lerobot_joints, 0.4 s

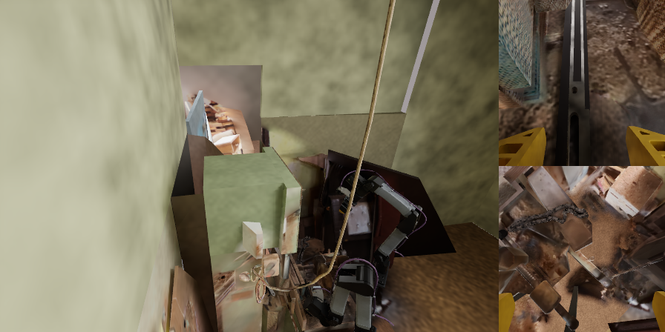R joints -12 76 99 -83 -6 -12, 274 -270 382, 50 0 -86, 2 -100 1, 93. L joints 11 101 11 31 46 47, 248 155 37, 49 -64 -59, -78 -62 3, 52. Camera 82 961 1201, 52 -73 -44, -81 -58 0
{"right_j1.pos": -11.7, "right_j2.pos": 76.2, "right_j3.pos": 98.7, "right_j4.pos": -83.0, "right_j5.pos": -5.9, "right_j6.pos": -11.9, "right_grip.pos": 100, "left_j1.pos": 10.6, "left_j2.pos": 100.8, "left_j3.pos": 11.3, "left_j4.pos": 30.9, "left_j5.pos": 46.0, "left_j6.pos": 47.3, "left_grip.pos": 56}

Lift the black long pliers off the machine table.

{"right_j1.pos": -11.7, "right_j2.pos": 76.2, "right_j3.pos": 98.7, "right_j4.pos": -83.0, "right_j5.pos": -5.9, "right_j6.pos": -11.9, "right_grip.pos": 100, "left_j1.pos": 9.6, "left_j2.pos": 104.2, "left_j3.pos": 11.4, "left_j4.pos": 35.7, "left_j5.pos": 44.4, "left_j6.pos": 46.2, "left_grip.pos": 57}
